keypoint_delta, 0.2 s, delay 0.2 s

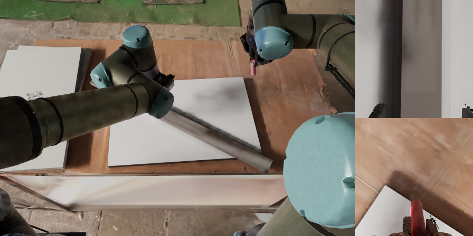R 266 645 588, 18 97 13, 60 0 -80, 16. L -73 784 503, 11 99 -6, -50 0 -87, 74. Camera 859, 0 87 49, 100 -1 0

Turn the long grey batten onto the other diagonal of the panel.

R498499502511500489492500516 L573499458473502511477502519
